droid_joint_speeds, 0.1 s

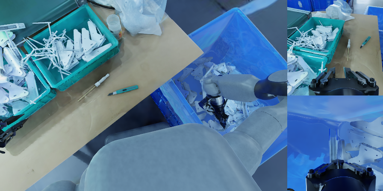R joints 5 27 -99 86 1 -8 -77, 84 -479 -236, -71 -23 -66, 64 19 -75, 2. L joints 27 50 34 -120 -84 -11 53, 290 361 181, 51 -57 -64, -75 -67 0, 21. Camera 109 -25 857, 23 -6 -97, -23 -97 0

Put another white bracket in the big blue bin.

[-0.48, 0.41, 0.02, -0.62, 0.23, 0.05, 0.21, 1.00, 0.00, 0.00, 0.00, 0.00, 0.00, 0.00, 0.00, 0.75]
